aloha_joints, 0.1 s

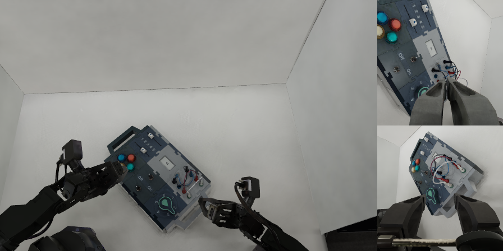R joints 51 -44 74 -3 8 60, 157 -91 200, 47 63 -62, 10 -73 -67, 47. L joints -35 -53 56 -2 41 -61, 204 149 287, 57 -42 -71, 24 -74 63, 0. Camera -34 -39 1013, 47 3 -88, 7 -100 1
[-0.612, -0.921, 0.974, -0.034, 0.712, -1.058, 0.00, 0.891, -0.775, 1.295, -0.044, 0.147, 1.045, 0.68]

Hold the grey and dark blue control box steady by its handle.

[-0.738, -0.754, 0.904, 0.038, 0.737, -1.311, 0.00, 0.931, -0.611, 1.329, 0.069, -0.021, 1.127, 0.68]
